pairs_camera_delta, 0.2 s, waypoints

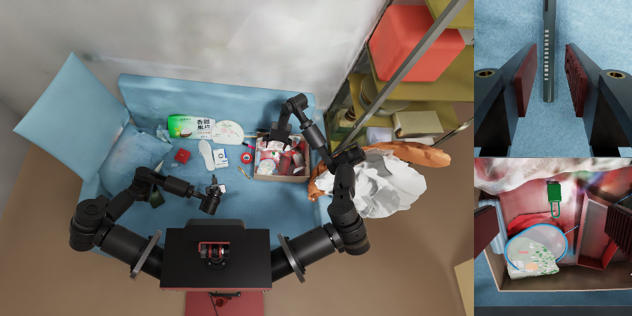R 208 -55 1501, -2 44 90, 99 16 -6, 85. L -118 166 1531, -8 6 100, 98 -15 8, 24. Camera 1491, 2 -46 -89

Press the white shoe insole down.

R: position x=-1 y=-3 z=-4 rotation rx=+0.0 ry=+0.0 rz=+0.1 grip=+1 | L: position x=+0 y=-2 z=-1 rotation rx=+0.1 ry=-0.3 rz=-0.1 grip=+1
